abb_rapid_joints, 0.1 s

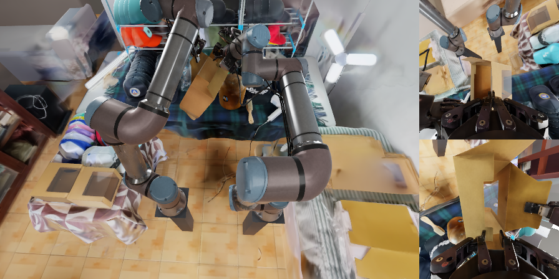R joints 93 -100 95 -123 -65 39, 533 24 467, 54 44 -72, 26 72 64, 37. L joints 67 -82 52 -61 -102 -2, 492 121 508, -6 -21 -98, 34 91 -22, 3. Camera -280 6 1073, 53 5 -85, 5 -100 -3
T_ROB_R: MoveAbsJ [93.0,-99.8,95.1,-123.1,-65.2,39.4], vmax, fine, tool0;
T_ROB_R: g_MoveTo 36.8;
T_ROB_L: MoveAbsJ [66.8,-82.3,52.1,-60.9,-102.5,-2.2], vmax, fine, tool0;
T_ROB_L: g_MoveTo 2.8;

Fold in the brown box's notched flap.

T_ROB_R: MoveAbsJ [93.9,-99.1,95.4,-124.3,-65.8,40.3], vmax, fine, tool0;
T_ROB_R: g_MoveTo 36.1;
T_ROB_L: g_MoveTo 0.1;
